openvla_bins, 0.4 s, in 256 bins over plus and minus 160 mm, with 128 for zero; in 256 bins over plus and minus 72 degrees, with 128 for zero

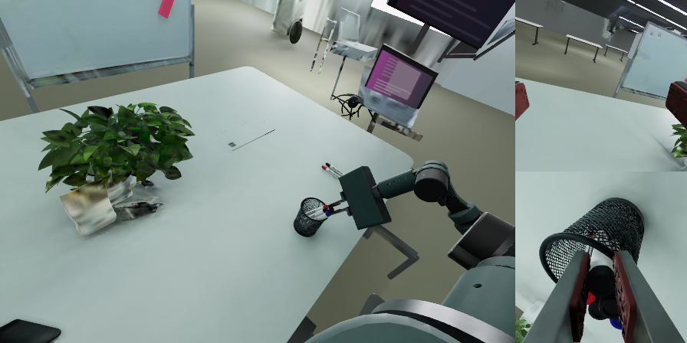R 223 114 733, -58 40 71, 24 91 -32, 12. L -618 133 148, -58 -65 49, 81 -51 28, 86. Base. Head -37 49. Camera 662, 18 -71 -69

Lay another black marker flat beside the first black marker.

140 118 112 128 128 128 0 128 128 128 128 128 128 255 128 128 128 128 128
